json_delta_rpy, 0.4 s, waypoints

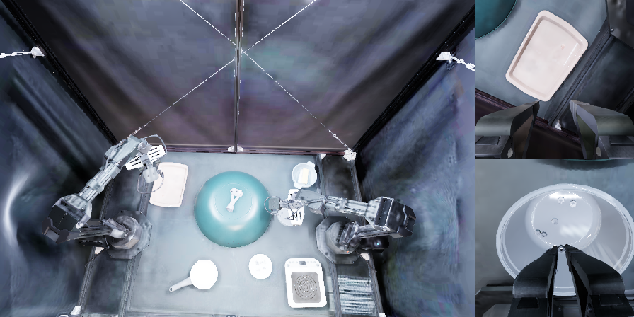R 100 -261 52, -2 -3 -100, 100 -1 -2, 7. L 244 350 207, 2 0 -100, -48 88 -1, 35. Camera -213 4 1236, 44 -1 -90, 2 -100 2

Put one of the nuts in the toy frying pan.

{"right": {"position": {"x": -33.2, "y": 61.9, "z": 63.7}, "rotation": {"roll": 4.5, "pitch": -0.6, "yaw": 2.1}, "grip": 0.02}, "left": {"position": {"x": 0.2, "y": 0.2, "z": 0.1}, "grip": 0.57}}
